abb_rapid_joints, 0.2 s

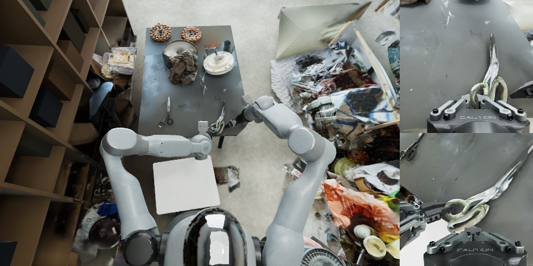R joints 49 71 -123 65 124 -33 -39, 585 -76 42, 0 51 -86, 59 -70 -41, 0. L joints 143 66 -87 -100 -142 -14 -47, 582 -1 32, 63 -17 -76, -4 -98 19, 12. Camera 65 36 1211, 38 2 -92, 6 -100 0
T_ROB_R: MoveAbsJ [49.4,71.5,-122.5,64.5,123.5,-33.3,-39.4], vmax, fine, tool0;
T_ROB_R: g_MoveTo 0.0;
T_ROB_L: MoveAbsJ [142.8,66.3,-87.5,-100.3,-142.2,-13.6,-47.1], vmax, fine, tool0;
T_ROB_L: g_MoveTo 12.4;

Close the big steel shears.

T_ROB_R: MoveAbsJ [54.2,67.3,-123.7,70.1,123.3,-31.6,-36.5], vmax, fine, tool0;
T_ROB_L: MoveAbsJ [141.5,63.4,-87.7,-101.6,-142.9,-12.5,-46.3], vmax, fine, tool0;
T_ROB_L: g_MoveTo 0.0;
